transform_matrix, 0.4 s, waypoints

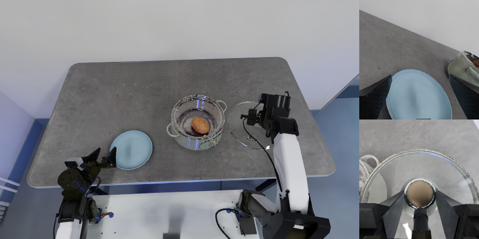R 302 -368 215, 60 -16 -79, -25 -97 1, 45. L 228 247 134, 92 -32 -22, -19 -87 45, 88. Camera -91 -46 867, 52 -1 -85, -4 -100 -1
right matrix: 0.761 -0.253 0.598 0.302 -0.195 -0.967 -0.161 -0.368 0.619 0.005 -0.785 0.215; gripper: 0.045
left matrix: 0.338 -0.193 0.921 0.228 0.374 -0.871 -0.319 0.247 0.864 0.453 -0.222 0.134; gripper: 0.088

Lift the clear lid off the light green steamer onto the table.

right matrix: 0.696 -0.383 0.607 0.301 -0.289 -0.924 -0.252 -0.422 0.657 0.000 -0.754 0.135; gripper: 0.000
